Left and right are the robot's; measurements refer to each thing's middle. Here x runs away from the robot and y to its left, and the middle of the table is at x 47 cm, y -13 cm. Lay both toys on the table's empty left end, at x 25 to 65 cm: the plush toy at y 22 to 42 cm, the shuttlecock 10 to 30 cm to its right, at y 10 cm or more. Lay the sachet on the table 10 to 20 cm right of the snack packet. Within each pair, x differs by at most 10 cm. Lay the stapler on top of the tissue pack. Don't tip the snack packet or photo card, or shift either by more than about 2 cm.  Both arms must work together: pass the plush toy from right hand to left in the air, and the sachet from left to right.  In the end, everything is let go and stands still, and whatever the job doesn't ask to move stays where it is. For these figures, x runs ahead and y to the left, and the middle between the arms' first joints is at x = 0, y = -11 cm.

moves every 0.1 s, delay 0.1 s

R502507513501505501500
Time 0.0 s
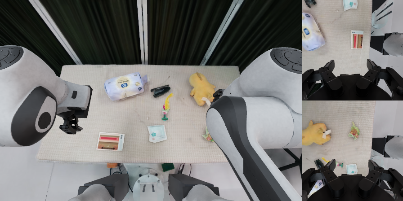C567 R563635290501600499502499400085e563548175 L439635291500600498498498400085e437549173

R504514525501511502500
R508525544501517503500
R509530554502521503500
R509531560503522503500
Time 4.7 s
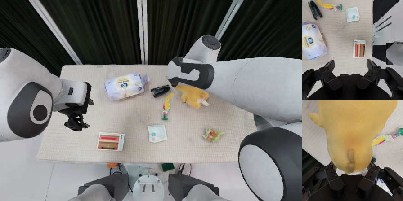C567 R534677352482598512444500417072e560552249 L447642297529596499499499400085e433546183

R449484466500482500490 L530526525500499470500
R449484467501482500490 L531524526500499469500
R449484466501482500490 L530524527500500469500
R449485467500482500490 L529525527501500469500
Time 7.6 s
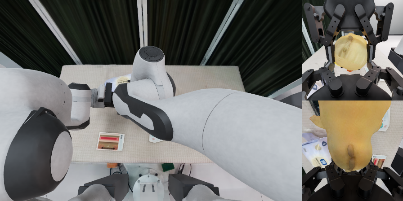C567 R485664320479598499502500400069e551545232 L490668320597525502502500400085e445553252

R499500500500500500474 L499500500500500500460
R499500500500500500474 L499500500500500500461
R498500499500500500475 L499500501500500500470
R499500499500500500475 L500500501500500500470
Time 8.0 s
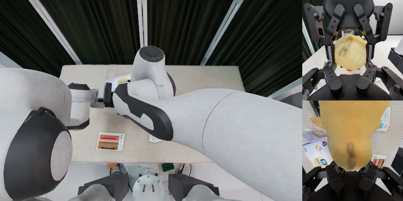C567 R485664320479598500502500400068e551545232 L490668320597525502502500400073e445553252

R499500499500500500475 L500500501500500500470
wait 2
R499500499500500500517
R499500499500500500517
R502487499500500500517
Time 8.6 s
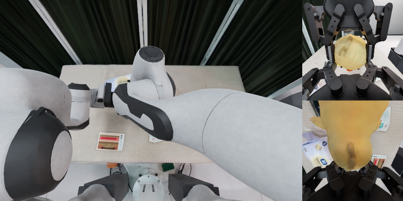C567 R485664320479598500502500400070e551545231 L490668320597525502502500400073e445553252

R507474500500500500512
R513459502
R513455503 L499499498
R518460514500498499485 L500499498
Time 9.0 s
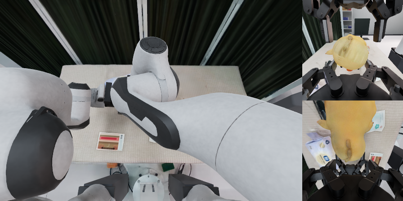C567 R487652319479598500502500400085e553543225 L490669321597526502502500400073e445554253

R524464524500496497485
R535482541500494496487 L485500497
R540496550500493496500 L471502496500499500490
R539521550501492495500 L449503494500497500490
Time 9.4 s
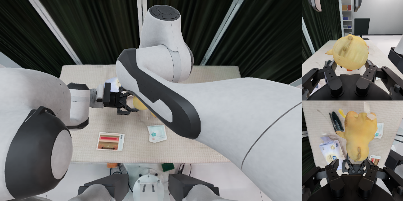C567 R499641332484599499510500401070e554544228 L485669320597526503503500400073e443554253

R535533545501492494500 L440505492500497500490
R522547529501492494500 L436505491500497500490
R515556521501493495500 L436505493500497499490
R513562516502493496500 L436505494500497500490
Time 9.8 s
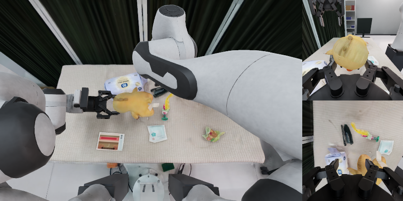C567 R509656344491600498520500402069e555549242 L462670317596526508509500400073e436555255

R513561516502493496500 L436506493500498500490
R513557515502493495500 L436505493500498500490
R512555515502494495500 L436505493500497499490
R509542513502495497500 L436506494500497500490
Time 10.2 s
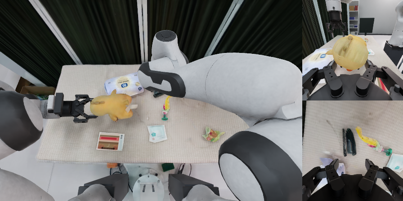C567 R512681348497600498530499405069e553556255 L435673313596526513514500401073e426559259

R509530511501497497500 L436506493500497500490
R507511508 L436505494500498500490
R503502505 L436505493500498499490
R503499503 L435506493500498499490
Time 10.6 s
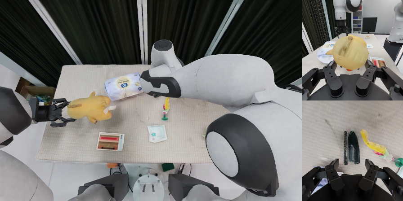C567 R514691351500600499534499406069e552562262 L404675309595526519520500402072e412568264

R505500503 L435506494500497500490
R505500502 L437513495500497500490
R502500502 L441520495499497500490
R500500501 L453534496
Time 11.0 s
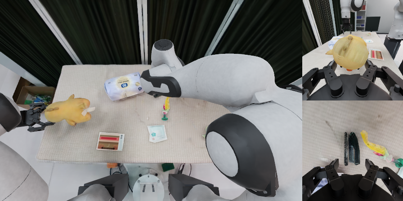C567 R515691351500600499534499406069e552562262 L378680306593526525526500403072e398580266

L463540498500498499490
L480535502
L489526502
L495519502
